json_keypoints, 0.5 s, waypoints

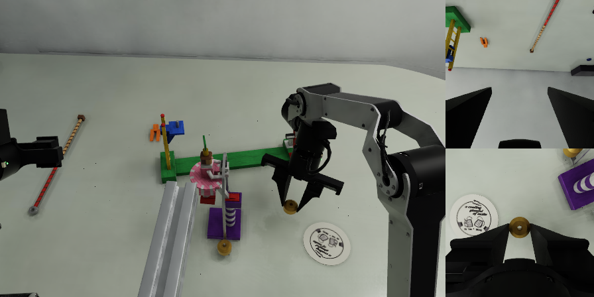R 300 -149 71, -30 11 -95, 40 92 -2, 30. L 259 325 259, 81 10 -58, -13 99 -1, 75. Camera -122 -37 708, 66 5 -75, 8 -100 0
{"right": {"points": [336.4, -163.0, 184.3, 290.4, -172.1, 71.1, 310.3, -126.3, 70.3]}, "left": {"points": [162.6, 312.6, 328.4, 253.1, 372.4, 258.3, 265.8, 278.0, 259.0]}}

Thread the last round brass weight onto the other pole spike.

{"right": {"points": [368.9, -99.8, 195.7, 331.5, -94.3, 81.4, 340.0, -76.2, 81.2]}, "left": {"points": [162.7, 312.7, 328.1, 253.2, 372.9, 258.1, 265.9, 277.3, 258.8]}}
